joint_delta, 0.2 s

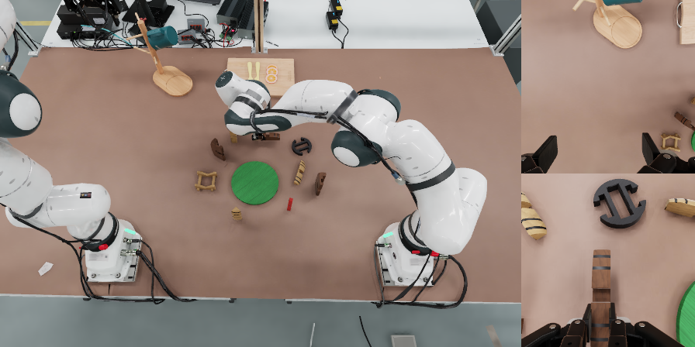R joints 56 51 -3 -72 -10 107 147, 426 -12 52, 1 -35 -94, -100 -3 1, 21. L joints 6 -1 -14 -86 2 84 -6, 534 473 496, -4 2 -100, -4 -100 -2, 90. Camera -281 -27 1123, 44 2 -90, 2 -100 -1

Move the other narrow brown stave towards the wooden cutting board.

R503535500536504502510480
